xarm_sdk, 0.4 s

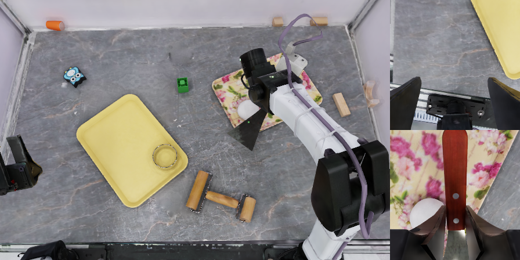R 425 -245 83, 43 -45 -78, -65 -75 7, 23. L 191 344 242, 56 9 -82, 18 -98 1, 84. Camera 64 -39 817, 35 2 -94, 0 -100 -2
right.set_servo_cartesian([424.6, -245.2, 83.1, 175.0, -38.3, -37.8])
right.set_gripper_position(229)
left.set_servo_cartesian([191.0, 344.0, 242.2, 179.2, -34.5, 10.8])
left.set_gripper_position(846)

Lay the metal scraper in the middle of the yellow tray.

right.set_servo_cartesian([409.1, -172.7, 97.9, 178.6, -38.0, -24.3])
right.set_gripper_position(0)
left.set_servo_cartesian([191.1, 343.9, 242.2, 179.2, -34.5, 10.8])
left.set_gripper_position(850)
